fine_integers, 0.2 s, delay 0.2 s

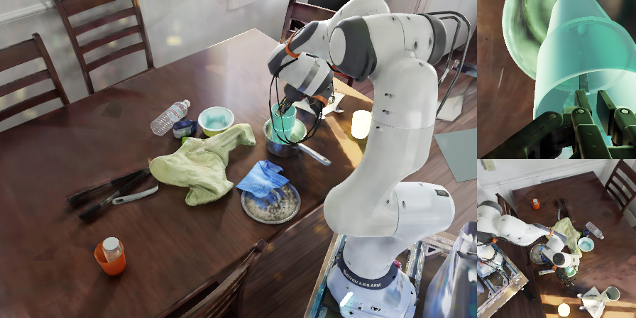R 405 -467 142, 38 0 -92, 0 100 0, 15. Camera 63 586 1060, 29 -63 -72, -90 -43 1
40509,-46676,14162,8,27466,5,1549

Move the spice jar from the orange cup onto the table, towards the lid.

40121,-43819,21652,-129,27618,25,2095
